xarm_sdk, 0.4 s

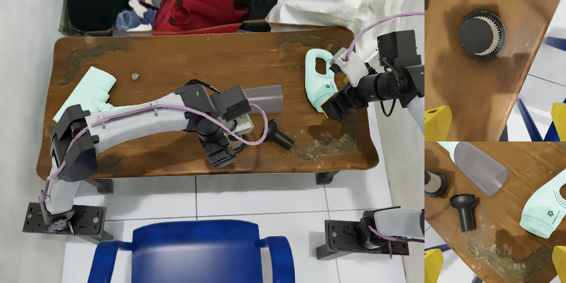R 295 -276 230, 33 44 -83, 77 -64 -3, 89. L 201 5 115, 9 -16 -98, -89 -45 -1, 85. Camera -167 -9 1015, 38 3 -92, 6 -100 0
right.set_servo_cartesian([295.3, -276.2, 230.5, -177.8, -33.4, 49.0])
right.set_gripper_position(799)
left.set_servo_cartesian([200.8, 4.7, 115.5, -179.6, -10.8, -63.3])
left.set_gripper_position(768)

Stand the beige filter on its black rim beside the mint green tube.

right.set_servo_cartesian([290.3, -318.5, 248.7, -179.4, -31.3, 45.3])
right.set_gripper_position(835)
left.set_servo_cartesian([232.2, -23.6, 106.4, -179.8, -10.0, -61.8])
left.set_gripper_position(766)
